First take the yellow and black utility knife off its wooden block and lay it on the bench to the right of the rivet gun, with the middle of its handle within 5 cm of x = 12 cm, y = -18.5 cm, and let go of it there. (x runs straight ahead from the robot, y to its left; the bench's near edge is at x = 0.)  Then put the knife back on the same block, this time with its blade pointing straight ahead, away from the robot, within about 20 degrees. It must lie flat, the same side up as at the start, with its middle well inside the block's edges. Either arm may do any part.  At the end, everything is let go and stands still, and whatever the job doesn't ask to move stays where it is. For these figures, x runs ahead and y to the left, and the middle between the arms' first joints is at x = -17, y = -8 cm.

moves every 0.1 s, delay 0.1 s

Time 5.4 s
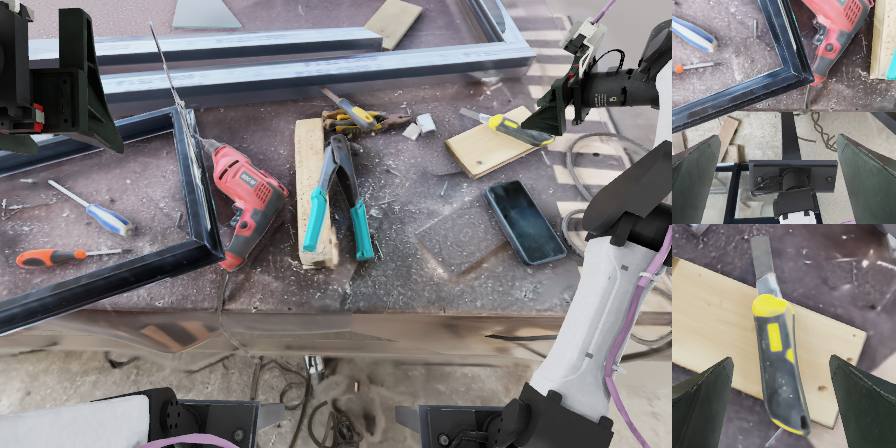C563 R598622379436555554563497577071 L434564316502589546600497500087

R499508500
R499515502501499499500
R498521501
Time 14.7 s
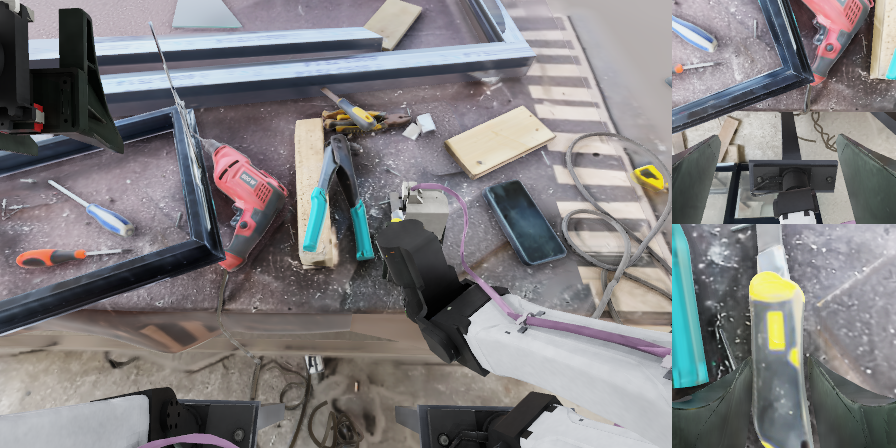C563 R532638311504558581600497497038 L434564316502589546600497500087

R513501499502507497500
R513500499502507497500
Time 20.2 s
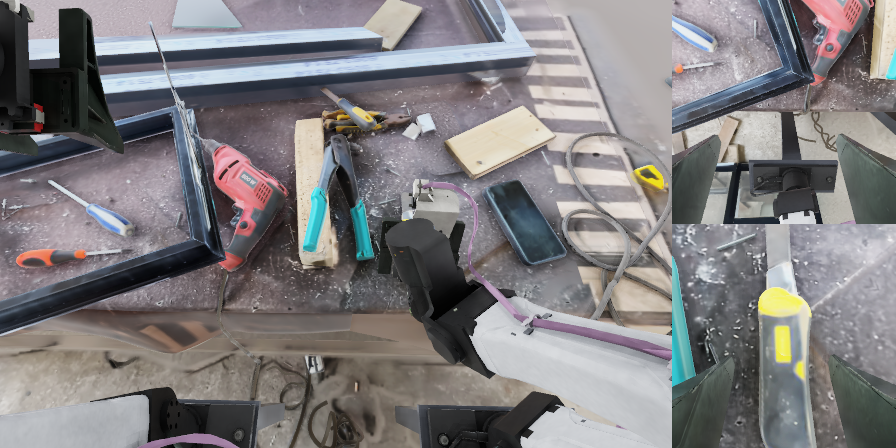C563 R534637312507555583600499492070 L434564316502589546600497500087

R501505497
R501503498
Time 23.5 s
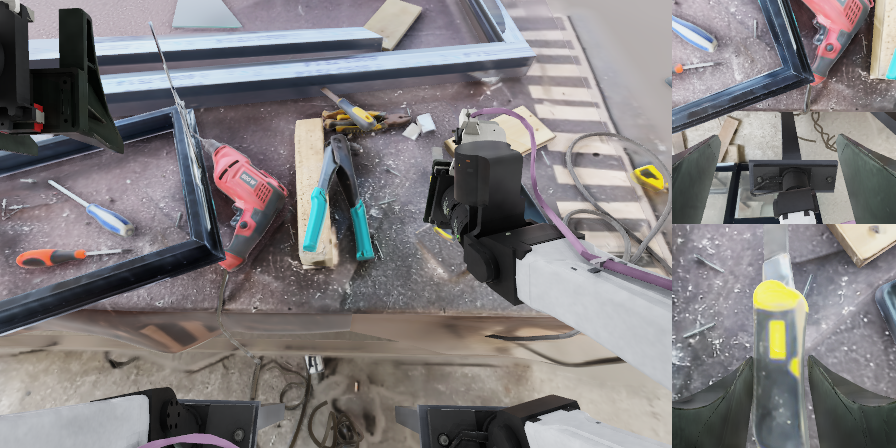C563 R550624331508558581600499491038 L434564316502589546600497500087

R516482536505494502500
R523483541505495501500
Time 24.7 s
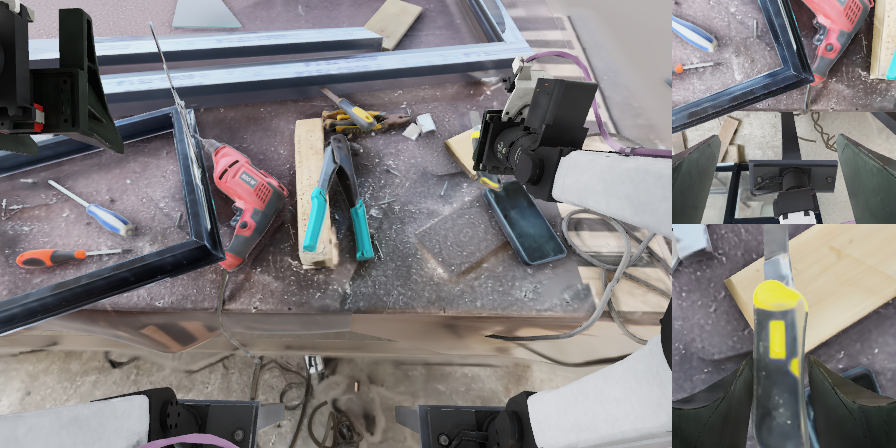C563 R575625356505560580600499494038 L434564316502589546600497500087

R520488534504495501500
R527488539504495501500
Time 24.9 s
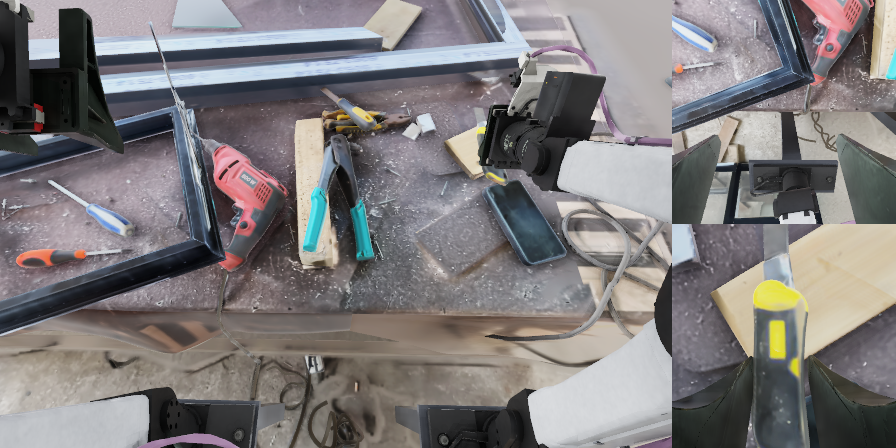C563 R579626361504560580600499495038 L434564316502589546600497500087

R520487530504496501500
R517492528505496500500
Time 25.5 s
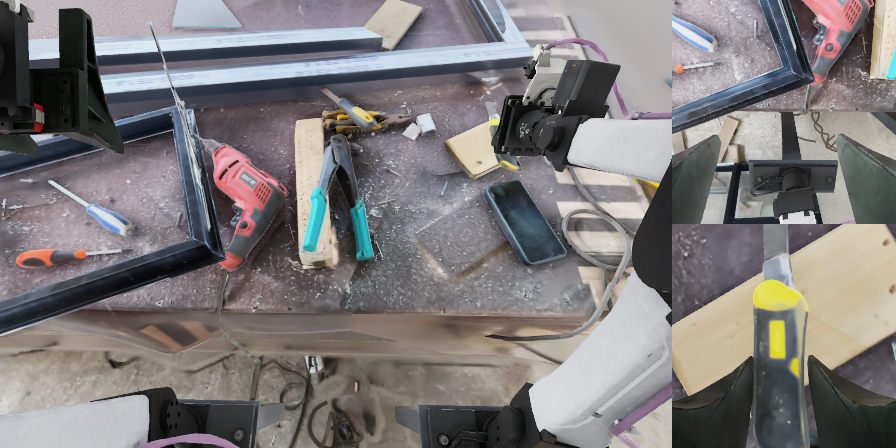C563 R588632368503562579600500496038 L434564316502589546600497500087

R506490521506497500500
R502491517506497500500
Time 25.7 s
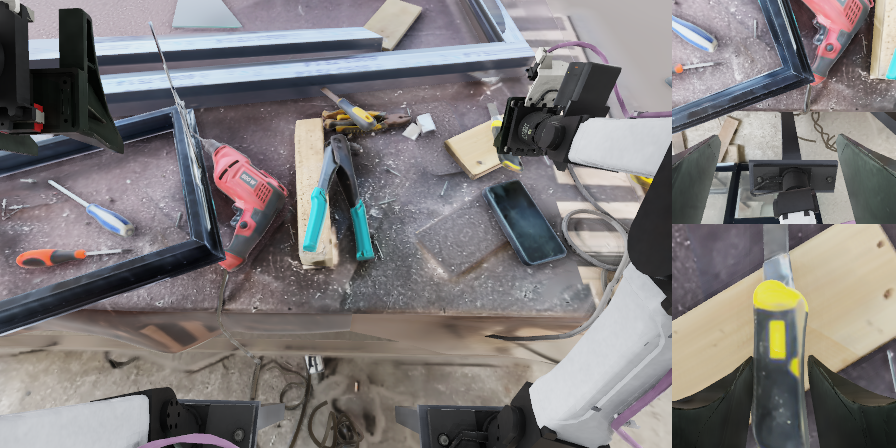C563 R589633370503561579600500497038 L434564316502589546600497500087

R501492514506497500500
R501494512505498500500
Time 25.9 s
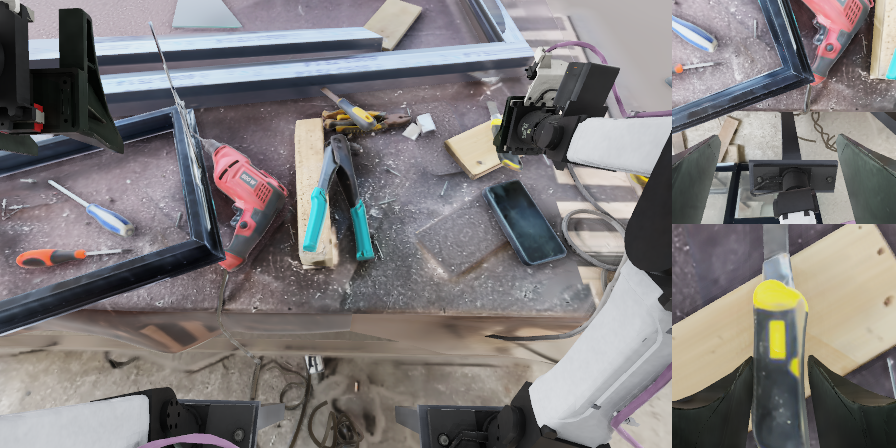C563 R589634371503560580600499497038 L434564316502589546600497500087

R501497510505498501500
R501499509504498501500
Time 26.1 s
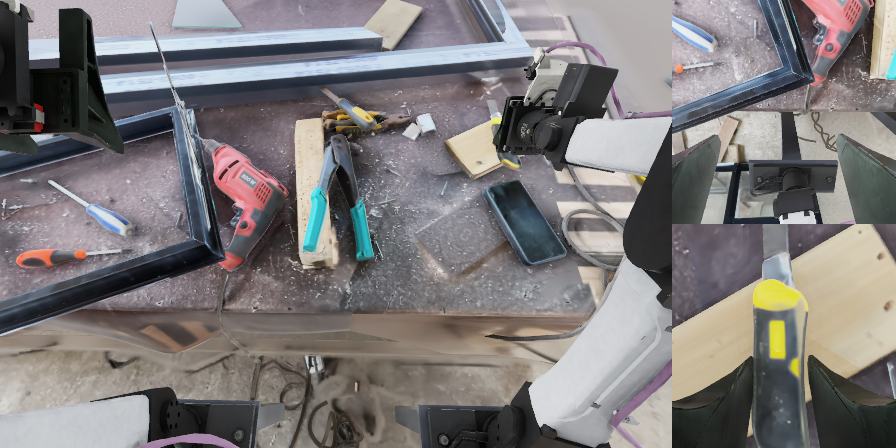C563 R589634372503559581600499497038 L434564316502589546600497500087

R501501507503498501500
R500500506502498501500
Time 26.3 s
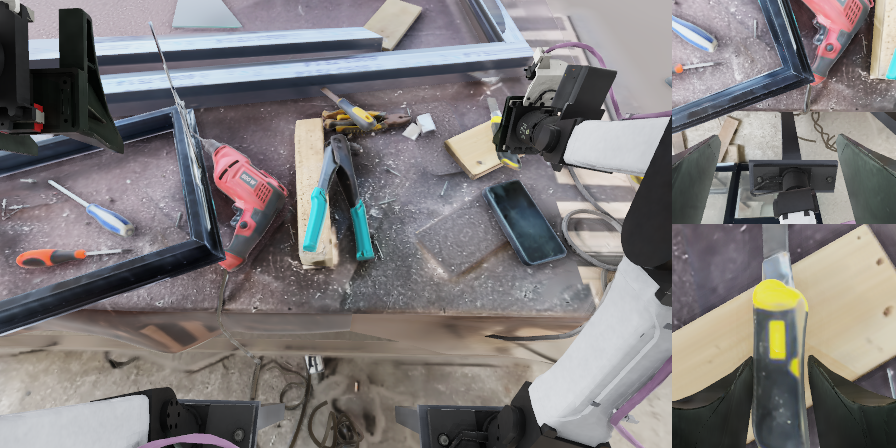C563 R589634372502558581600499498038 L434564316502589546600497500087

R500500505
R500500504
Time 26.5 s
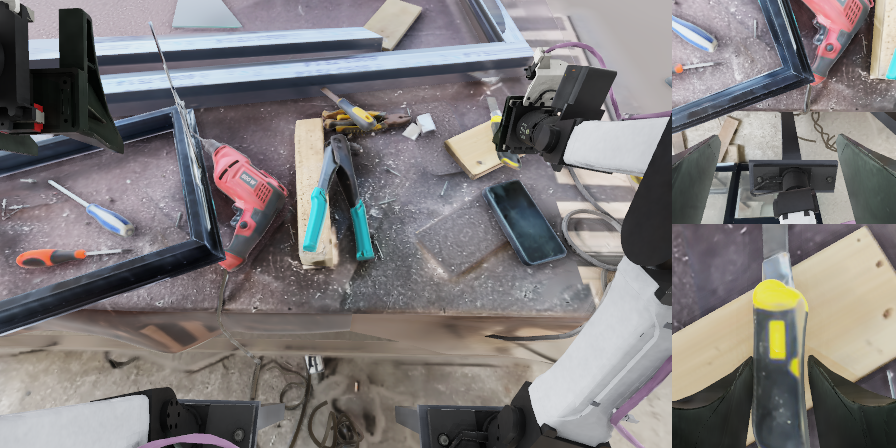C563 R589634372502558582600499498038 L434564316502589546600497500087

R500500504
R500500504
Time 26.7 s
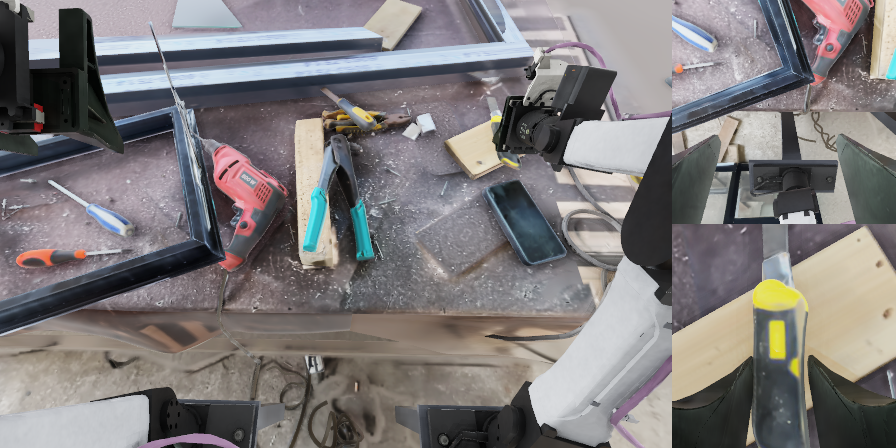C563 R589634373502558582600499498038 L434564316502589546600497500087

R500500504
R500500503
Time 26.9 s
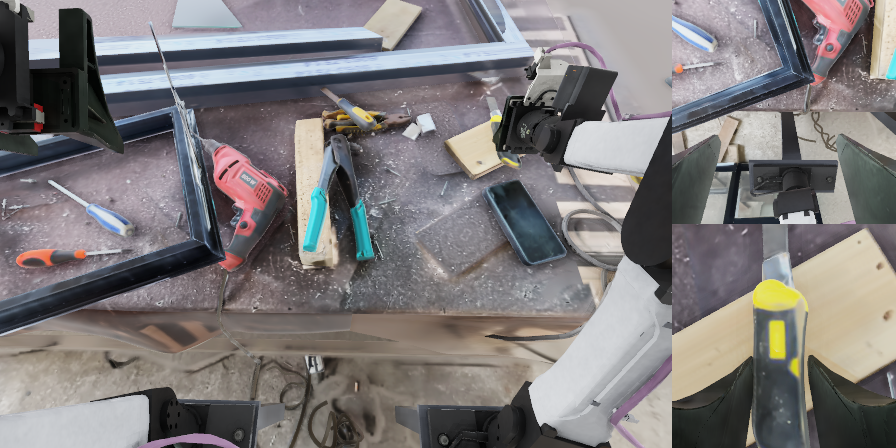C563 R589634373501557582600500499038 L434564316502589546600497500087

R500500502
hold
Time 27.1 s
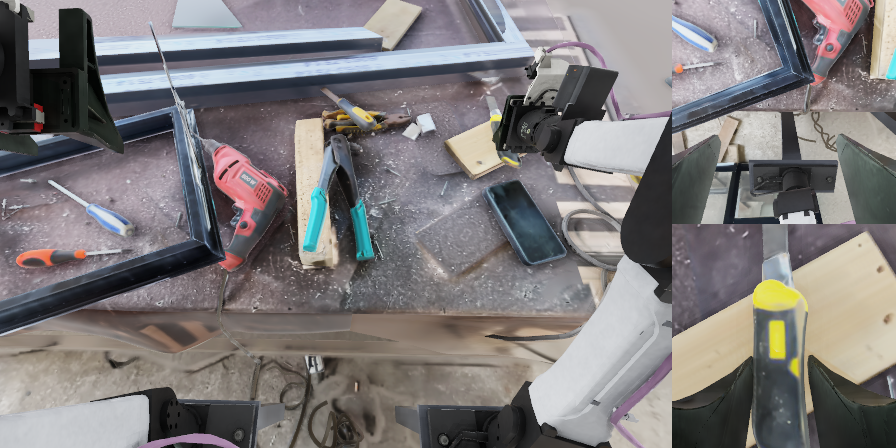C563 R589634373501557582600500499038 L434564316502589546600497500087

hold
hold
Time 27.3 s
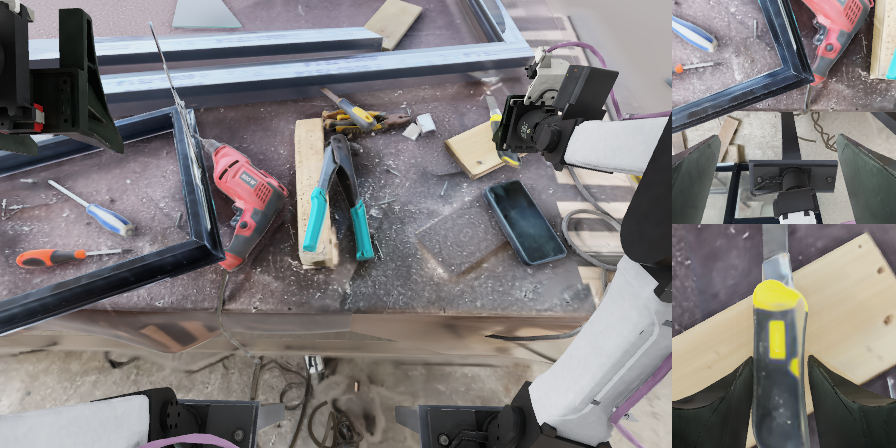C563 R589634373501557582600500499038 L434564316502589546600497500087

hold
R499500500500500500532
R500500500500500500532
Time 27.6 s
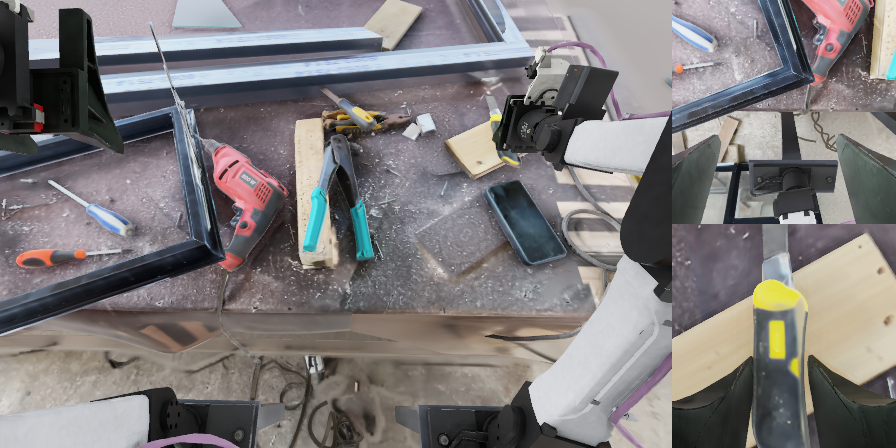C563 R589635373500557582600500499059 L434564316502589546600497500087

R500498500500500500521
R500498500
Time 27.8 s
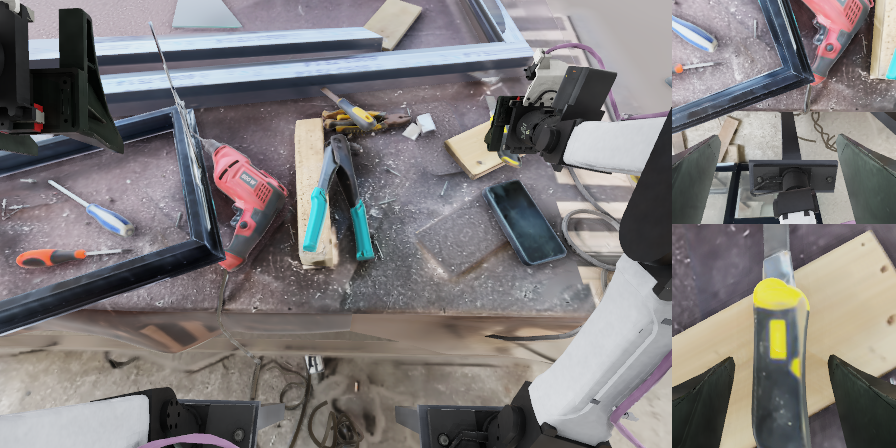C563 R589635373500557582600500500069 L434564316502589546600497500087

R500497500
R500497500
R501487502503501499500
R501477503505501499500
R502460502505501498500
R502443502505500498500
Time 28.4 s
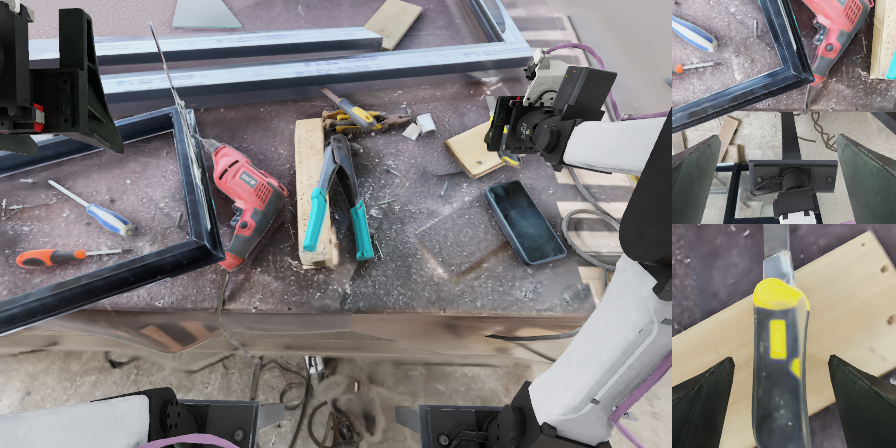C563 R589634372500559581600501500070 L434564316502589546600497500087

R502428495506500498500
R503419490509500497500
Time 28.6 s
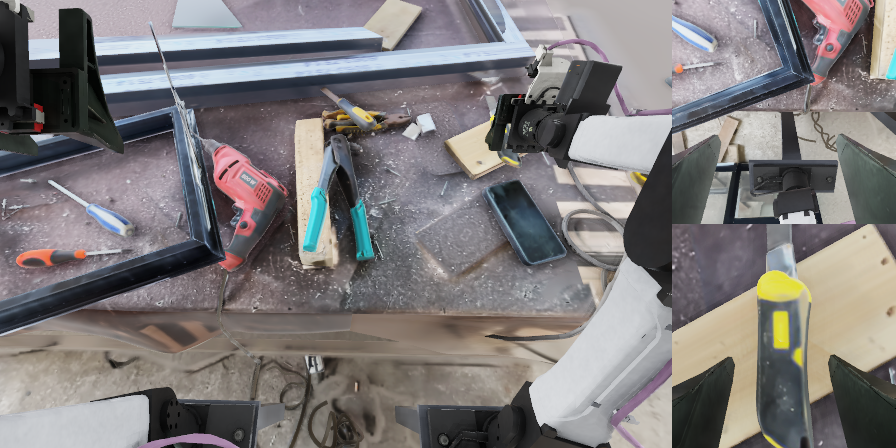C563 R589626371500559581600501499070 L434564316502589546600497500087

R502427482509501497500
R501440478507500498500
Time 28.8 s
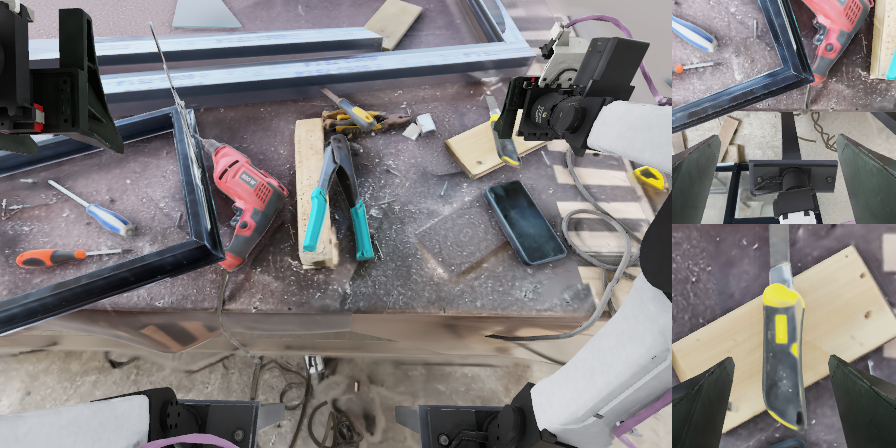C563 R590617370501556583600500499070 L434564316502589546600497500087

R499465481504500499500
R498487486
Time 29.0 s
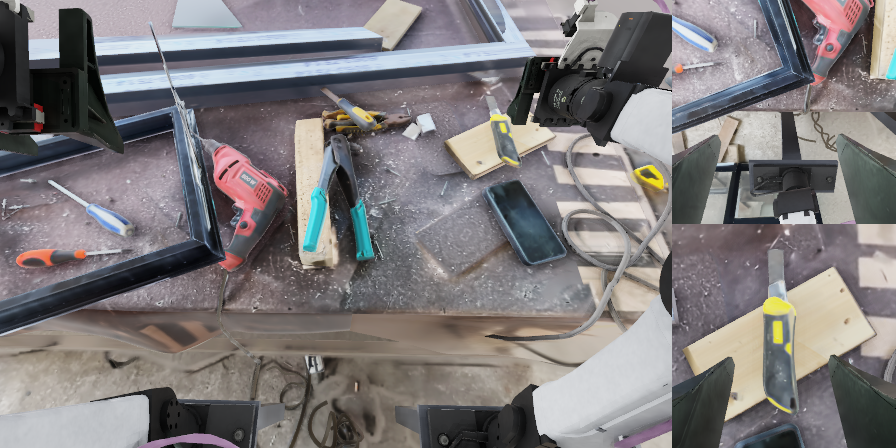C563 R590608368502552585600498498070 L434564316502589546600497500087

R497499490
R497501491
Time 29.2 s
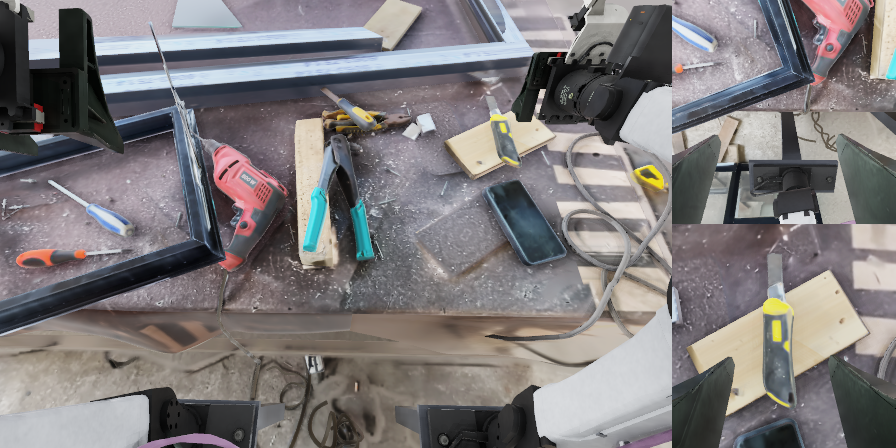C563 R590608367502552585600499498070 L434564316502589546600497500087

R497499492
R497499492
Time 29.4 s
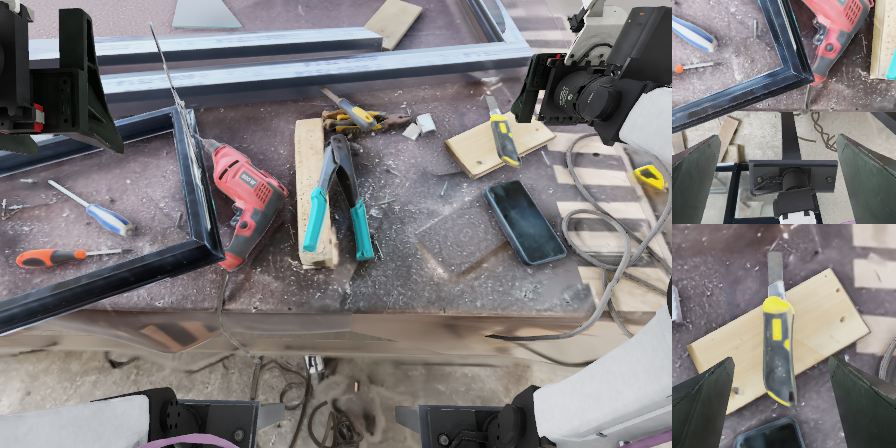C563 R590609367502553585600499498070 L434564316502589546600497500087

R498496494
R499493497
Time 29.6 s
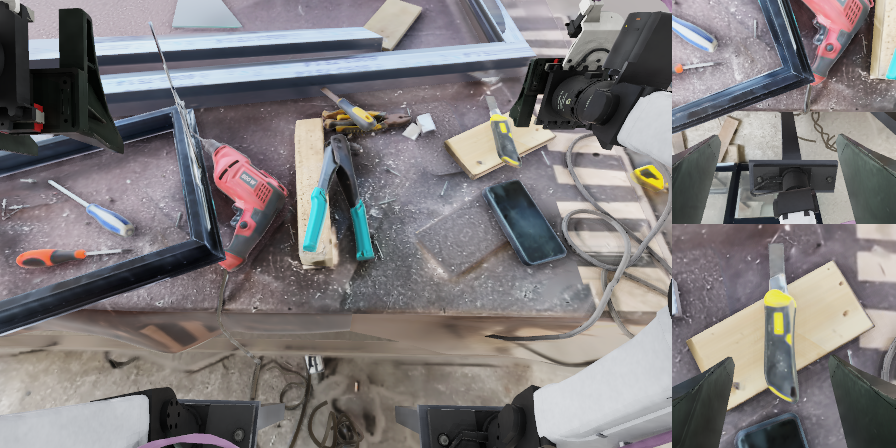C563 R589609366502554584600499499070 L434564316502589546600497500087

R499494498
R500498499
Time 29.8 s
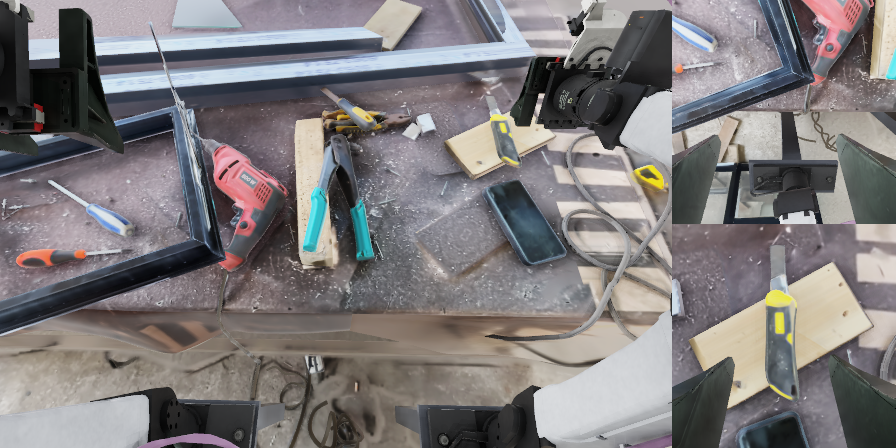C563 R589608366502552585600499499070 L434564316502589546600497500087

hold
R500502499
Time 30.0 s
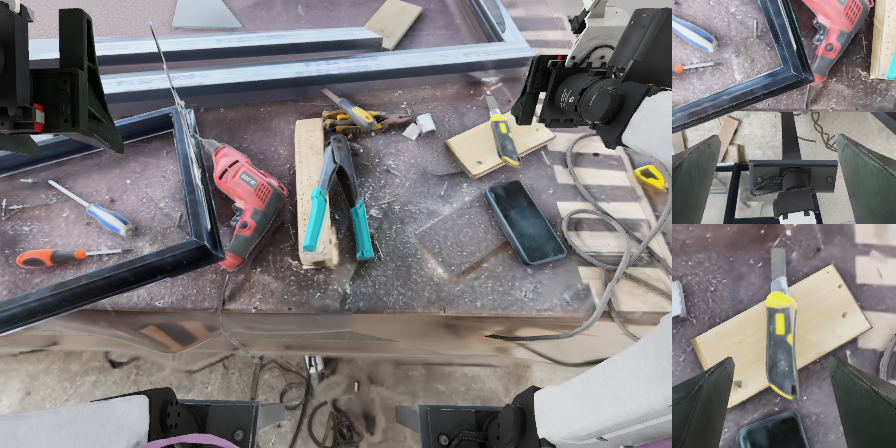C563 R589607366502552585600499499070 L434564316502589546600497500087

hold
hold
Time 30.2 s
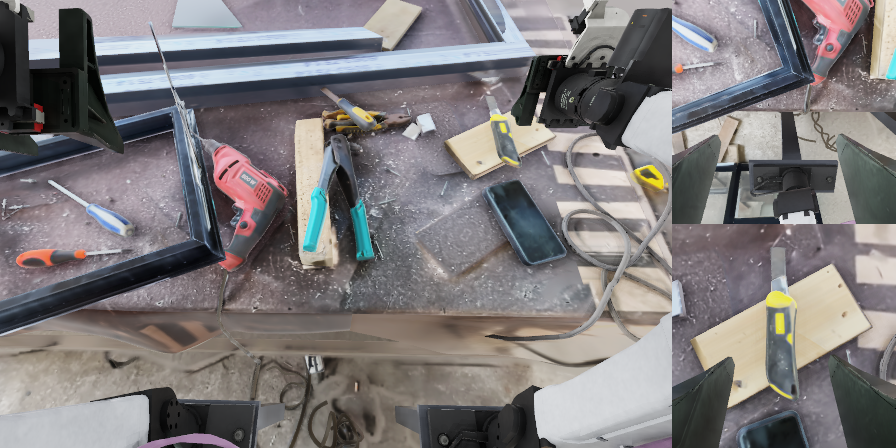C563 R589608365502553585600499499070 L434564316502589546600497500087

hold
hold
